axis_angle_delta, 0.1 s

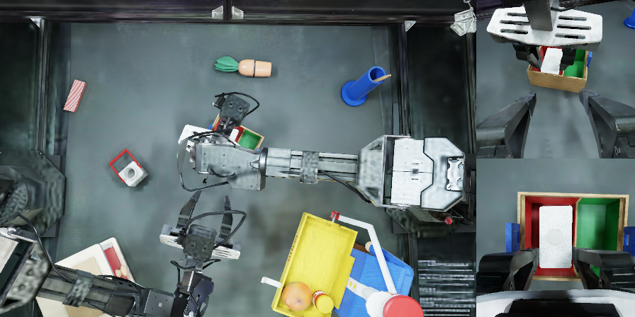R 104 13 46, 23 -11 -97, -44 -90 0, 35. L -8 30 112, 89 -21 -40, -23 -97 1, 49. Camera -7 3 835, 11 -4 -99, -1 -100 4

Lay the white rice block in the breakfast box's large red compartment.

right position: 0.0 -0.4 -0.4; rotation: -0.60 0.02 -0.80 0.9; gripper: 2.4
left position: 0.0 0.0 0.0; gripper: 5.0
